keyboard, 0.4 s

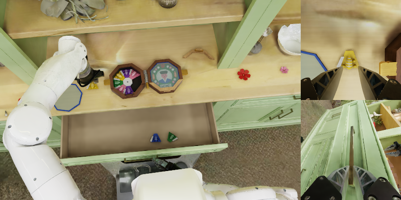R 22 1168 127, -81 19 55, -3 -96 29, 9. L -268 991 444, 0 100 9, 100 -1 10, 29. Camera 1233, 0 94 34, 100 0 0

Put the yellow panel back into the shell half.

R> x9 L> a1 f10 w4
